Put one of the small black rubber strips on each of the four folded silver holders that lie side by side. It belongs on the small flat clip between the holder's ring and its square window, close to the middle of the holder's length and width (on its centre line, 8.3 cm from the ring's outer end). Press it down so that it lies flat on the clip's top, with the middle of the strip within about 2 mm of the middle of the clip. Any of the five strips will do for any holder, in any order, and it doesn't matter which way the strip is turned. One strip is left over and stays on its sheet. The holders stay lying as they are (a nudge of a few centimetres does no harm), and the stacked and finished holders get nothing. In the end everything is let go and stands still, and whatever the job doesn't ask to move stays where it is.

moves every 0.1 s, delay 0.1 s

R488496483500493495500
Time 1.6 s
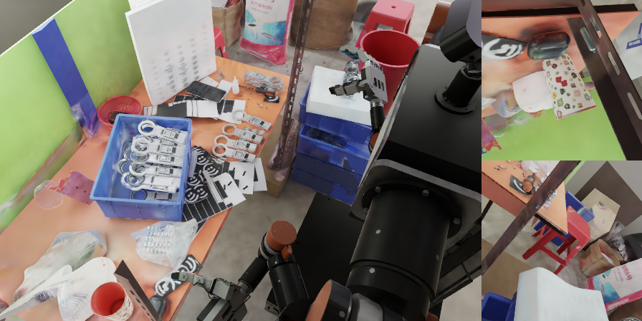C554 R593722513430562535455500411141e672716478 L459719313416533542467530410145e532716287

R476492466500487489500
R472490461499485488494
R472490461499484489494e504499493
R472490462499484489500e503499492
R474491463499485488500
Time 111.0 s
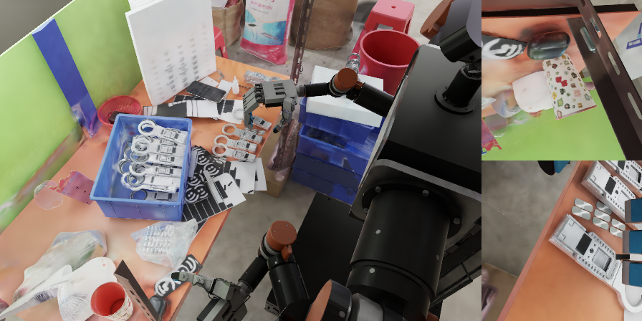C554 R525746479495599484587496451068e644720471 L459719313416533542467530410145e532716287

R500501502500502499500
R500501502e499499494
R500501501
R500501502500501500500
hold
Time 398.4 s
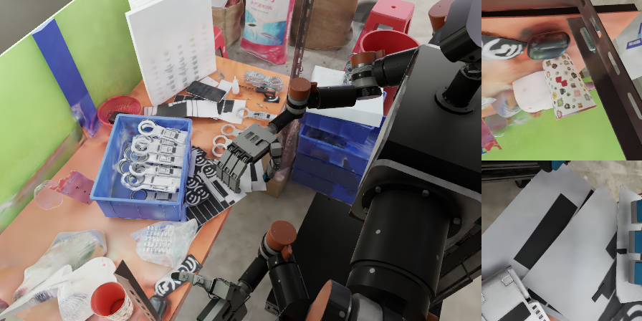C554 R511751422501599485598502520078e610708487 L459719313416533542467530410145e532716287

R500501500
hold
hold
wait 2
R500500500499499499500
R499499500
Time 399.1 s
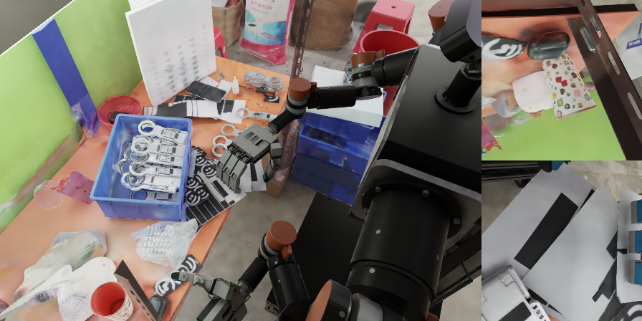C554 R511751422501599484598502520078e610708487 L459719313416533542467530410145e532716287

R499498500498500498500
hold
hold
hold
hold
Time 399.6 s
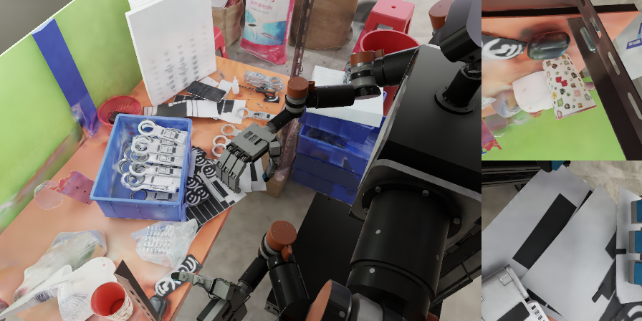C554 R511750422503598483598501520078e608707487 L459719313416533542467530410145e532716287

hold
R500500501499499500500
R500500503499498500500
R500500503500497499500
R500500502
R500500502500498500500
R501500503500497500500
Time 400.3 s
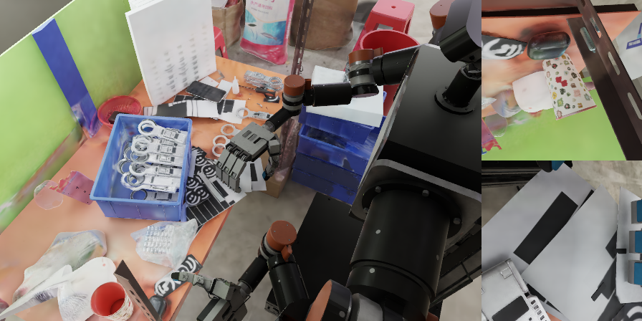C554 R511750423504598482597501524078e606705487 L459719313416533542467530410145e532716287

R500500503
R500500502500498500500
hold
R500500502500498500500
R500500502
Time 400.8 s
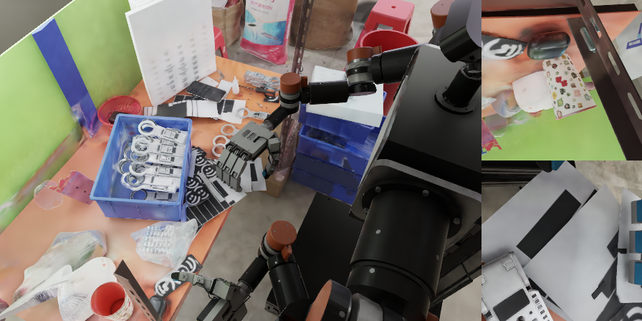C554 R512750424504598482596501528078e604703487 L459719313416533542467530410145e532716287

R500500502500498500500
R500500503500497500500
R499500502
hold
hold
